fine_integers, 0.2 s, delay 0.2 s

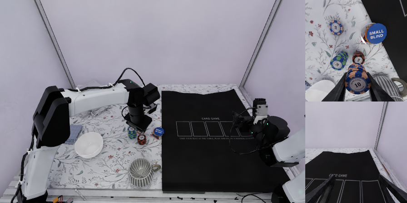R 378 -397 129, 99 7 -14, 6 -100 -2, 95. L 306 77 96, 12 -2 -99, -56 -83 -5, 41. Camera -153 1 680, 74 3 -67, 2 -100 -2
37765,-39716,12875,-23331,-602,-20215,9460,30599,7680,9582,-29829,9195,-1892,4096

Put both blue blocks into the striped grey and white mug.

37771,-39715,12892,-23325,-602,-20222,9460,24534,6668,12311,-28906,13214,-2341,2822
